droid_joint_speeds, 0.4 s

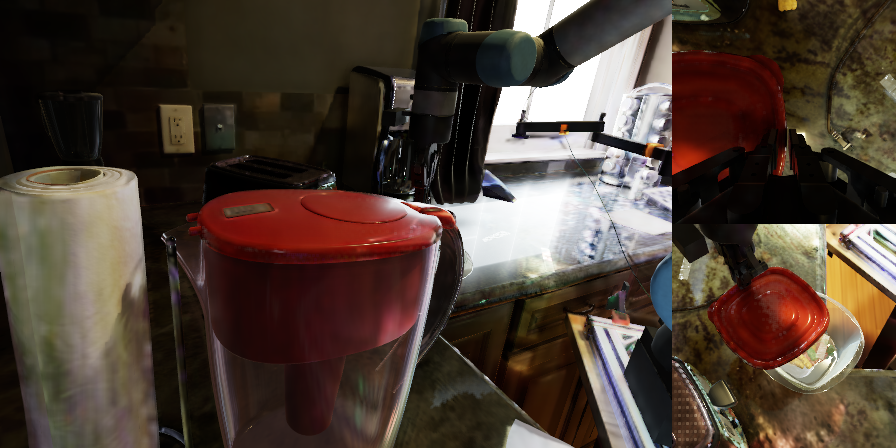R joints -217 -86 119 -123 -90 -33, 445 -168 142, -1 0 -100, -7 -100 0, 10. Camera 358 587 370, 30 -88 -37, -94 -34 6

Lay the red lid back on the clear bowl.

[0.07, -0.07, 0.07, 0.01, 0.00, -0.07, 1.00]
